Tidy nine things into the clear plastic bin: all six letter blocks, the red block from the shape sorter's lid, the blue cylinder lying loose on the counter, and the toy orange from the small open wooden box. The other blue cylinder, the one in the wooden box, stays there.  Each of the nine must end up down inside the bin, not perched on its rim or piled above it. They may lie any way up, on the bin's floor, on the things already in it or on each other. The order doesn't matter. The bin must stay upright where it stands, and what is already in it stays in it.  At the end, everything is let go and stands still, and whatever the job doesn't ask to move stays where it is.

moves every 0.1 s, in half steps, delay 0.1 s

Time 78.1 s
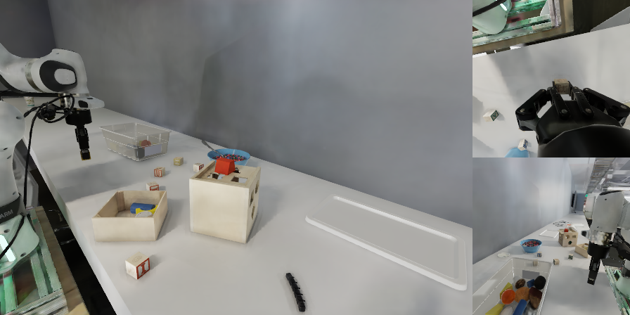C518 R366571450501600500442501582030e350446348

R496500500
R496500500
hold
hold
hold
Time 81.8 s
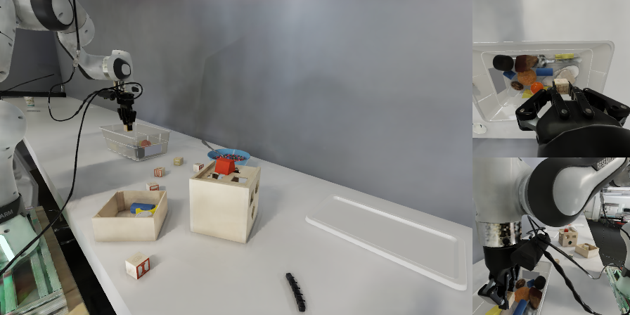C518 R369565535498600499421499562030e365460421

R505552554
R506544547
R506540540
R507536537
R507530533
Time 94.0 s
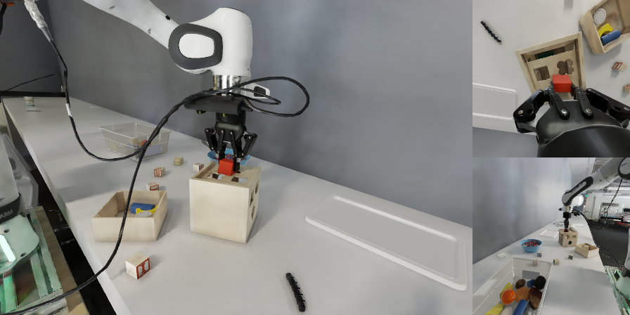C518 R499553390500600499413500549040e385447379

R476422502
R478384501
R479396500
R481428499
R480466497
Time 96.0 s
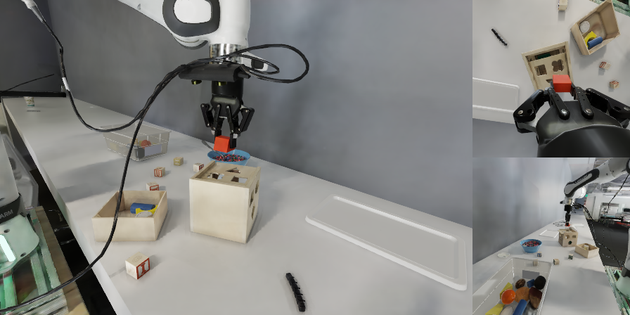C518 R496538390499600500413499549040e379445374

hold
R482502521
R463504541
R445504562501502497490
R437504572
R432504572
R433504569
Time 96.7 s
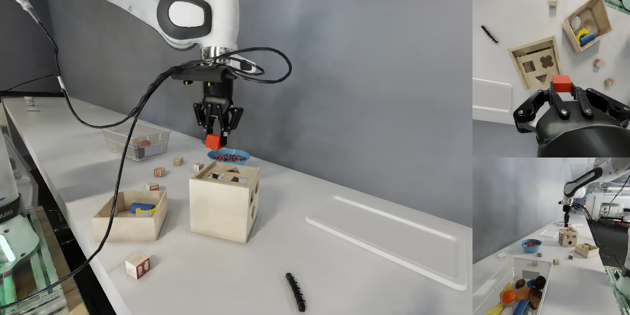C518 R488539399498600499413499549040e375444372

R434504566503502496490
R436504565
R436506565503504496490
R436506565
R436506565502504499490
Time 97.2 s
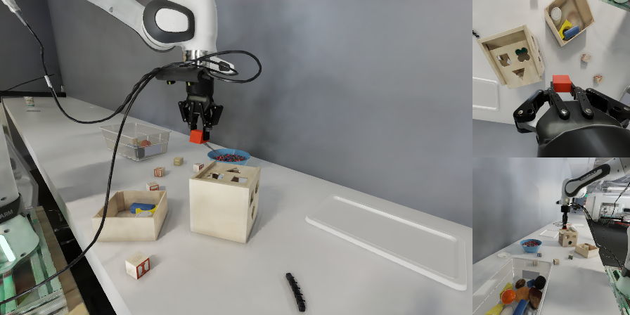C518 R474540414499600499413499550040e368443368

R437506567
R438506566501504497490
R440506565
R440508565501504497490
R440508565
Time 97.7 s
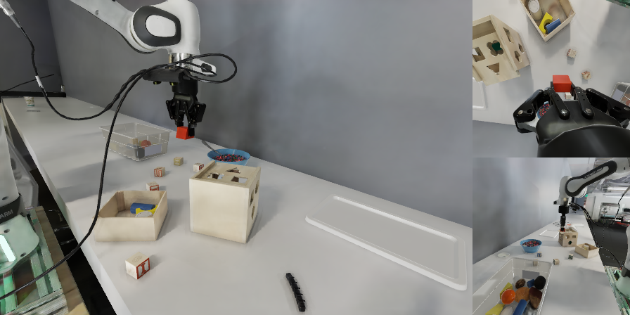C518 R461540428499600499414500551040e364443366

R441508567502506499490
R441506567502506499490
R442506569502506499490
R440506570
R440508572504504500490
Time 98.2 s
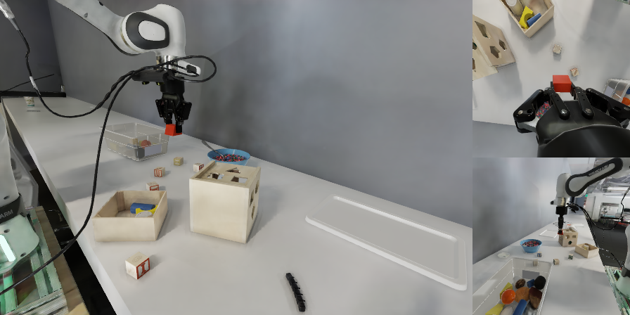C518 R450541439500600498415501553040e361443366

R438508573504506500490
R438510573505506502490
R436508574504506503490
R436508574504506503490
R437510576504506503490
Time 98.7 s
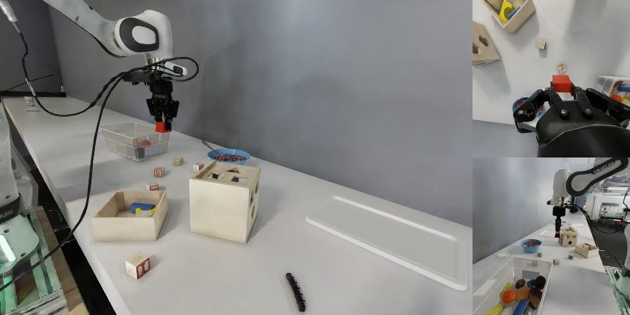C518 R436542453502600498416502555040e360443367

R438512578505506504490
R439514580505506504490
R440516581503506505490
R441518583503506505490
R443518587503506505490
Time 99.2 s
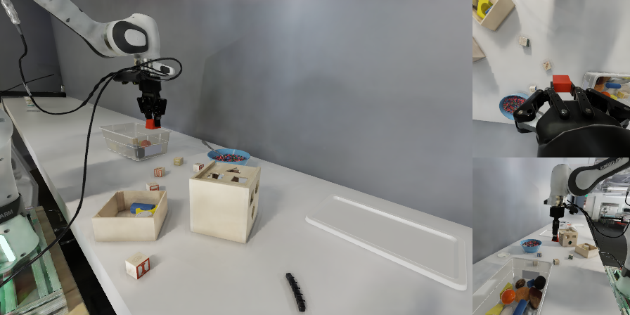C518 R423542465502600499417502556040e359442369

R445516590501506506490
R446516592501506506490
R445518595501506506490
R445520595501506506490
R445524595501506506490
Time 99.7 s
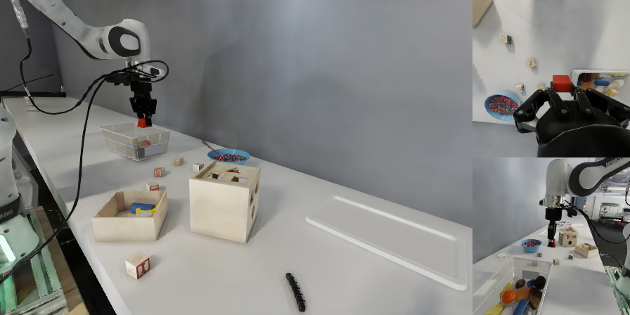C518 R411544478503600500418502558040e360443375

R445528595501504506490
R444532593499504507490
R444538593499504507490
R445544595499506507490
R464536575499504507490
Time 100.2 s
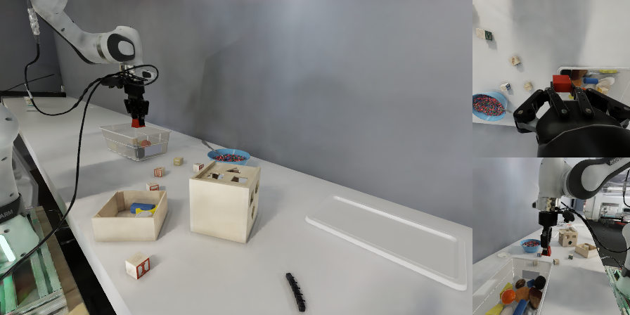C518 R399548491503600500419502559040e362443383

R467544573499504507490
R466550574501504506490
R475542562501504506490
R472552561498504505490
R471560564498504505490
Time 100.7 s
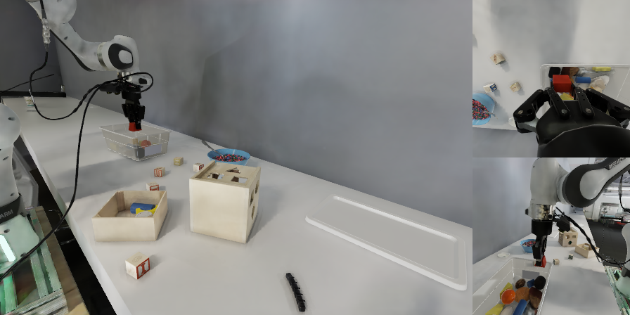C518 R392554500502600500420502559040e364445391

R472574566
R476580564
R486568553
R495564544
R498556538
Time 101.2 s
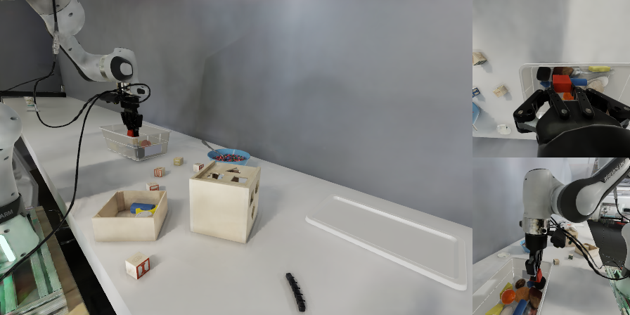C518 R387565507501600500420501560040e365448400

R500552532
R499548528
R500540525
R501536522
R503532517
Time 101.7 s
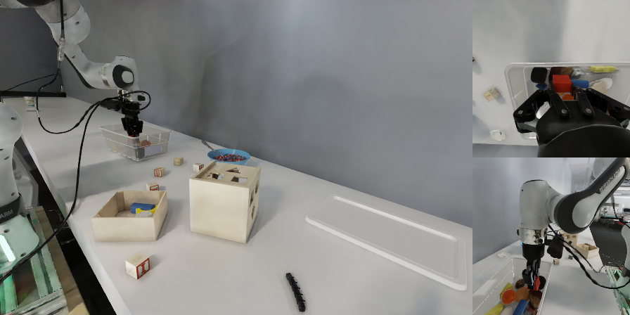C518 R385571509501600500420500560040e367450404

R503532514
R501532511
R502534508
R501530506
R501526506
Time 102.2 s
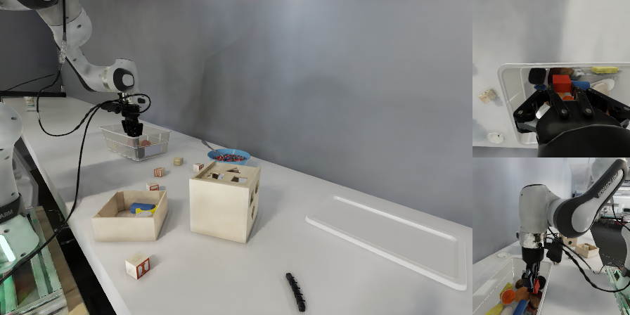C518 R385573509500600500420500560040e367451406

R502522508
R504518507
R504518507501502502514
R504516507500500500511
R503512505500500500511
